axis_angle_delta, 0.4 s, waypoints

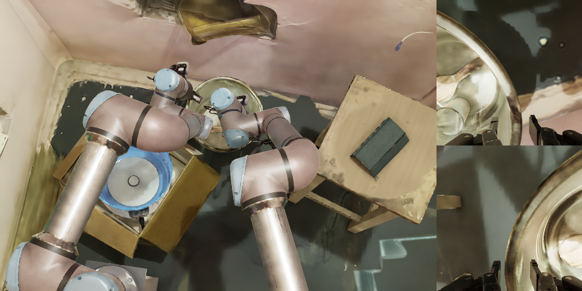R 621 -21 -469, -7 -41 -91, 42 82 -40, 39. L 737 230 -462, 21 -21 -96, 44 89 -10, 40. Camera 96 40 1369, 24 3 -97, 14 -99 0

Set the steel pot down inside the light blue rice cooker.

right position: 0.0 0.0 -0.1; gripper: 0.0
left position: -0.1 0.1 -0.2; rotation: 0.59 -0.76 0.27 0.1; gripper: 0.0
